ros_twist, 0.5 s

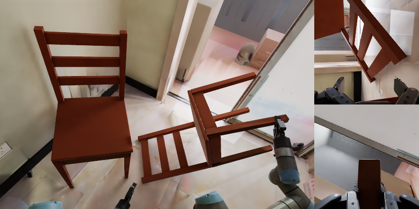R 568 -789 749, 97 -18 16, 7 -42 -91, 34. L 406 -71 157, 87 -45 -19, -17 10 -98, 87. Camera -10 8 1447, 66 -15 -74, -5 -99 16

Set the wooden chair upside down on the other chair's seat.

right_twist: {linear: {x: -0.003, y: 0.025, z: 0.019}, angular: {x: -0.04, y: 0.00, z: -0.01}}
right_gripper: {position: 0.000}
left_twist: {linear: {x: 0.000, y: 0.000, z: 0.000}, angular: {x: 0.00, y: 0.00, z: 0.00}}
left_gripper: {position: 0.088}
